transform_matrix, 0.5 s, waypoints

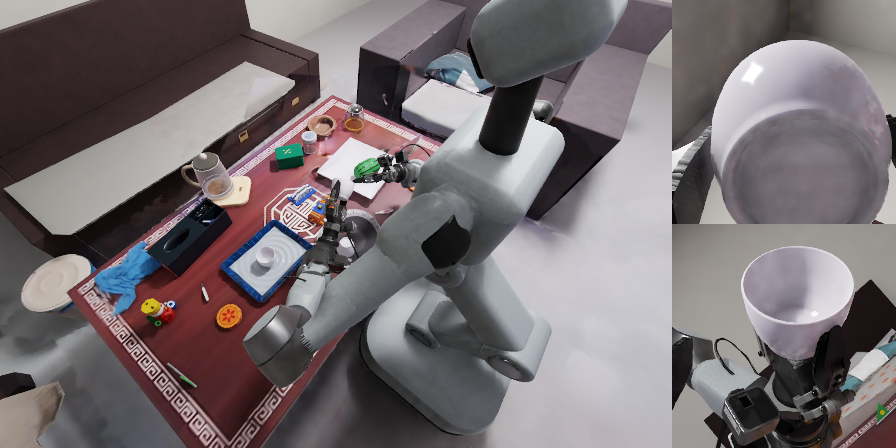R 314 -30 311, 25 91 34, 77 3 -64, 98. L 333 54 340, 39 -82 42, -6 -47 -88, 67. Camera -49 535 1035, 36 -43 -83, -76 -65 0
right matrix: 0.586 0.771 0.251 0.314 -0.424 0.028 0.905 -0.030 0.691 -0.637 0.343 0.311; gripper: 0.098
left matrix: -0.919 -0.056 0.389 0.333 -0.319 -0.473 -0.821 0.054 0.230 -0.879 0.417 0.340; gripper: 0.067

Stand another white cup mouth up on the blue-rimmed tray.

right matrix: 0.583 0.774 0.246 0.334 -0.415 0.024 0.910 0.053 0.699 -0.632 0.335 0.342; gripper: 0.099
left matrix: -0.920 -0.054 0.389 0.333 -0.319 -0.474 -0.820 0.054 0.229 -0.879 0.419 0.340; gripper: 0.057
